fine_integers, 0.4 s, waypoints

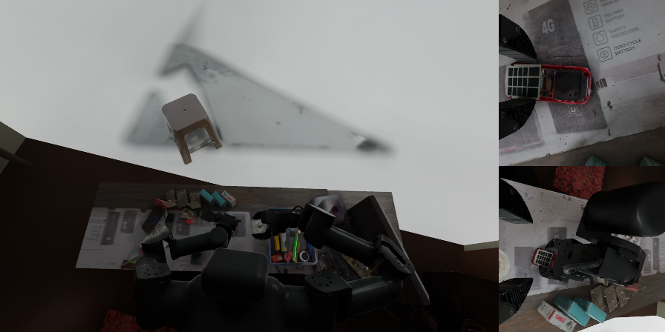R 271 -52 242, -2 67 -74, 100 2 -1, 65. L 289 76 26, -1 0 -100, 96 -29 -1, 48. Camera 72 -33 1373, 40 2 -92, 4 -100 0
27078,-5208,24171,-17754,-18004,-6786,6548,28851,7639,2607,-25247,-18672,140,4821

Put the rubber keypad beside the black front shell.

27080,-5200,24178,-17760,-17987,-6787,6632,29082,7715,2469,-25319,-18600,42,4746
